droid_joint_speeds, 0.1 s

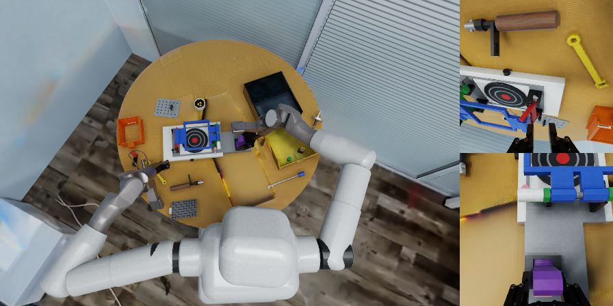R joints 93 25 -120 -73 57 15 46, 472 -17 62, -4 50 -87, 100 7 -1, 38. L joints -106 102 116 -130 55 -39 -39, 359 320 136, 51 -15 -84, -6 97 -21, 20. Camera 38 52 1227, 31 -1 -95, -2 -100 0

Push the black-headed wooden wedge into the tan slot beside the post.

[0.25, 0.24, -0.04, -0.24, -0.01, 0.23, 0.09, 0.47, 0.00, 0.00, 0.00, 0.00, 0.00, 0.00, 0.00, 0.71]
